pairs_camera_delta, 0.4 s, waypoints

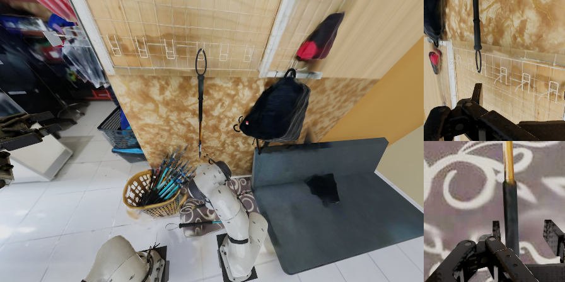R 24 531 1162, 26 63 73, 27 68 -69, 51. L -491 -67 390, 62 -48 62, -78 -48 41, 88. Camera 1462, 9 -70 -71

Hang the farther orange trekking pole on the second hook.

R: position x=+27 y=+62 z=+73 rotation rx=+0.0 ry=-0.7 rz=-1.3 grip=-1 | L: position x=+0 y=+0 z=+0 rotation rx=-0.1 ry=-0.1 rz=-0.1
